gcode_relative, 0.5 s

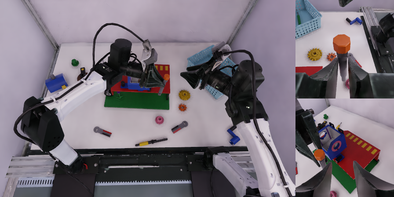R 283 -170 343, 70 71 -9, 70 -71 -14, 35. L 276 -81 281, -14 -97 -17, -98 12 13, 14. Camera -89 -10 837, 47 -2 -88, -2 -100 1

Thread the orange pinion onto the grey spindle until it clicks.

T1 G91 G1 X-0.9 Y44.8 Z12.5 A-4.0 B1.0 C-4.1 S36.0
T2 G91 G1 X33.8 Y8.2 Z-10.3 A-0.4 B0.3 C-0.6 S0.0
